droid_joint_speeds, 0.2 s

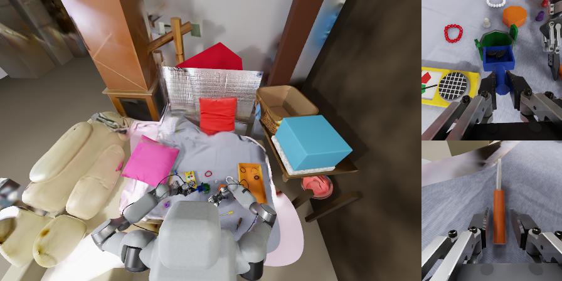R joints -20 62 -41 55 19 27 -75, 348 -10 13, -41 71 -57, 85 52 3, 30. L joints 44 -39 14 -100 -30 27 29, 455 88 104, 35 -62 -70, -87 -50 1, 15. Camera -60 -49 1330, 65 2 -76, 5 -100 2

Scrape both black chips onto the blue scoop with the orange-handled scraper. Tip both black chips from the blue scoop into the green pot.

[0.00, 0.00, 0.00, 0.00, 0.00, 0.00, 0.00, 0.69, -0.49, -0.13, 0.24, -0.13, 0.07, 0.86, 0.01, 1.00]
